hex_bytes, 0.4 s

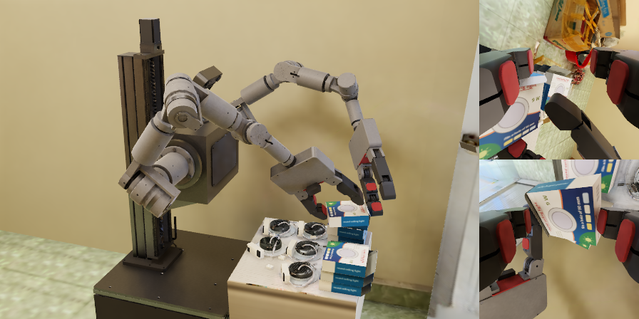R 346 748 1601, 66 67 34, -75 55 36, 106. L 466 725 1561, 14 64 -75, 3 -76 -64, 106. Base. Camera 943, 0 34 94, 100 0 0

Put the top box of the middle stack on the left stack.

72381389B80080080000088375C7578027FD7F7000800800800
